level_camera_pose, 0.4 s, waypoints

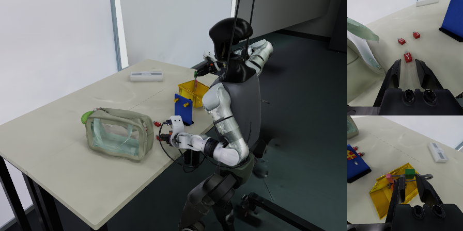R 125 616 1429, -87 49 7, 1 -13 99, 20. L -31 721 1036, -50 41 76, 87 22 45, 29. Camera 760, 0 52 86, 100 0 0
R531654607413549507501487599020 L492680509450541576587522545029

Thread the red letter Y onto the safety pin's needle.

R531654607413549507501487599008 L493683508448546572584515551030
